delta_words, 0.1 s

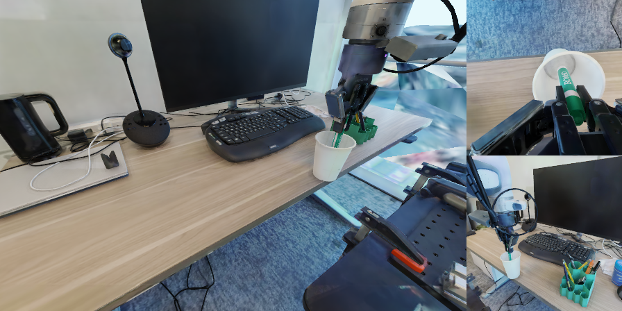R 242 183 400, -2 100 0, -88 -2 -48, 18. Camera 326, -2 54 84, 100 3 0

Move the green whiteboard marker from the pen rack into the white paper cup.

R left 4 down 22 away 3 cw 1 tipright 1 close 18
